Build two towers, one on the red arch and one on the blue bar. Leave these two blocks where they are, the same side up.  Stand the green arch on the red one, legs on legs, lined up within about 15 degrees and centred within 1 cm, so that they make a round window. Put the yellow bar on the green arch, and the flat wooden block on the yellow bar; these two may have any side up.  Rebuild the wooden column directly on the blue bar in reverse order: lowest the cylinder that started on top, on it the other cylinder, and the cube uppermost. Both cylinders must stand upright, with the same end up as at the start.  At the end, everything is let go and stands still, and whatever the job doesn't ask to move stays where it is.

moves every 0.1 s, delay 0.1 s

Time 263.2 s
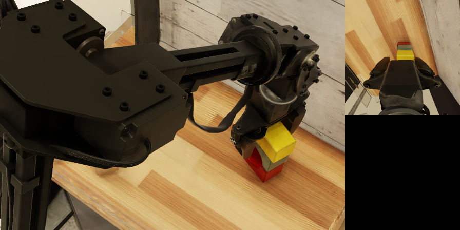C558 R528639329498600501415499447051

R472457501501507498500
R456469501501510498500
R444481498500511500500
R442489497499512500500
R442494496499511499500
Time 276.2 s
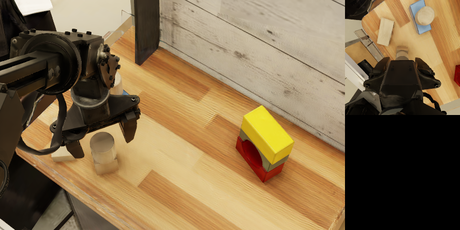C558 R481641328501600502408501461051

R499513499500500501469
R499508498499500500469
R499503499500500500482
R499502500500500500491
R499502500500500500492
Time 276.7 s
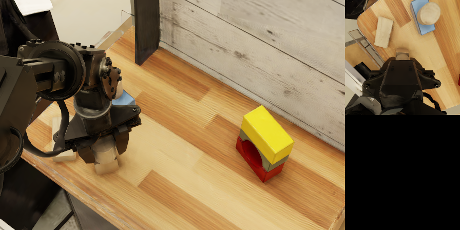C558 R481645328501600502408501461029

R499502499500500500492
R499502499
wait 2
R499493500
R499484500
R500463502
R501445505
R502446520504506499490
R503457529503510499490
R503475541501512499490
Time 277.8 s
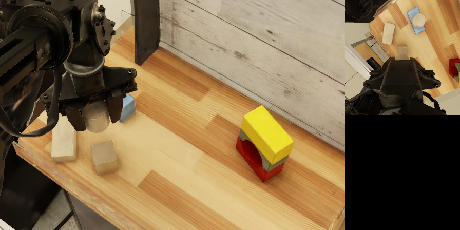C558 R480628331499600501406500466029

R504491549500514499490
R503512539499511499490
R502524526499507499490
R501526513499504500490
R501524505
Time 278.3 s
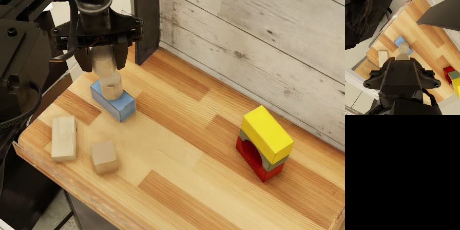C558 R481630349500600501401500484029

R501514501
R501506500
hold
hold
R501498500
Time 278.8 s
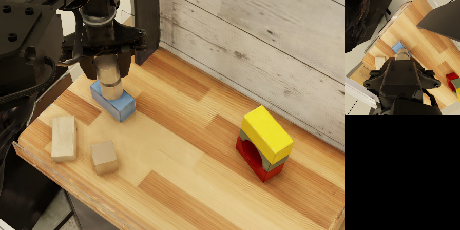C558 R481636351501600501401501485029

R501498500
R500498500
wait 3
R500503500
R500505501
R501505501
R500506500
